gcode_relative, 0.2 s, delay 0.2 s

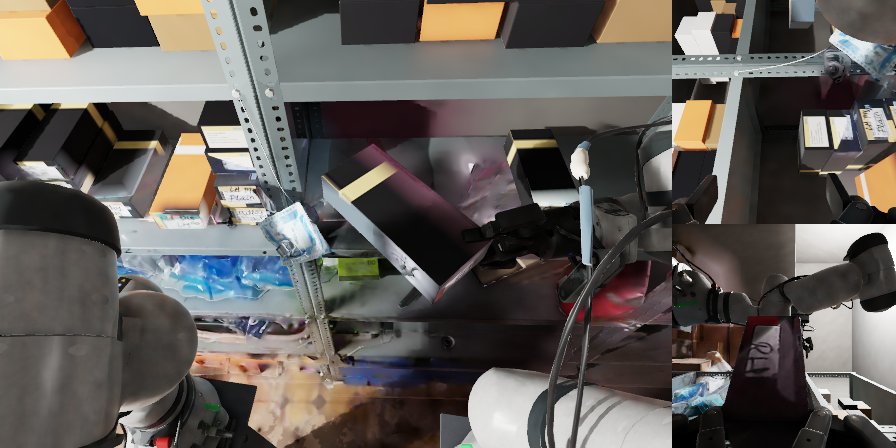R 230 -179 284, -29 96 0, 0 -1 100, 55. L 176 426 339, 82 -57 1, 1 0 -100, 88. Camera -114 -64 796, 57 13 -81, 15 -99 -5

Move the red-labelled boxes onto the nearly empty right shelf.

T1 G91 G1 X13.0 Y-16.1 Z-10.5 A0.2 B0.1 C-2.3 S15.0
T2 G91 G1 X0.0 Y0.0 Z0.0 A0.0 B0.0 C0.0 S89.0
